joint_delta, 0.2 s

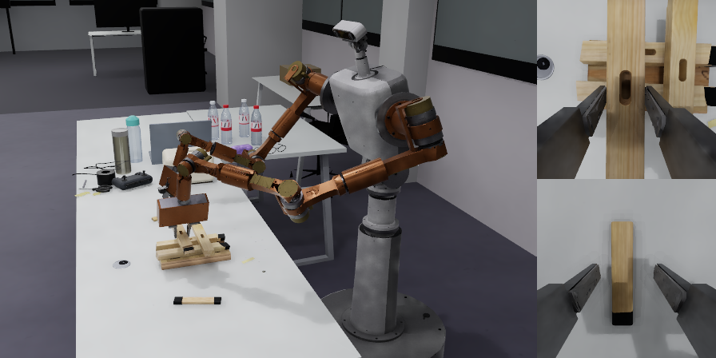R joints 145 -81 -70 -77 10 97 -16, 754 -388 44, 33 8 -94, 23 -97 0, 52. L joints 1 93 -40 -42 -67 76 41, 764 7 109, 1 -40 -92, -100 -1 0, 33. Base. Camera 1026 1635 891, -31 -89 -34, -95 33 0

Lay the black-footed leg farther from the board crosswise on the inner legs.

R500500500500500500500499 L462548504595481485549489 B500500498
